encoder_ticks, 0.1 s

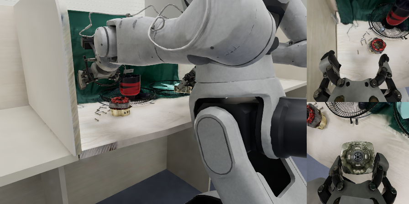R joints -112 -62 77 -132 -62 8 56, 285 -135 89, 51 38 -77, 34 -91 -23, 95. L joints 127 -83 -100 -135 75 -11 -34, 320 273 163, 83 -13 -55, -15 -99 2, 118. Camera -380 590 298, 74 -61 -27, -63 -77 1
772,1338,2930,546,1339,2142,2690,95,3499,1107,909,507,2900,1925,1665,118

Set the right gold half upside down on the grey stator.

838,1242,2971,604,1518,2176,2767,66,3539,1104,912,512,2859,1869,1766,119
